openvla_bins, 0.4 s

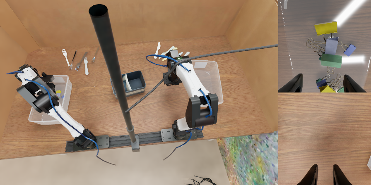R 181 -54 926, 1 32 95, 99 -10 2, 19. L -558 11 1010, 2 45 89, 100 -3 -1, 49. Camera 965, -2 -46 -89

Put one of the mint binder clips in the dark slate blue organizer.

128 128 128 128 127 128 53 128 129 129 128 128 128 134
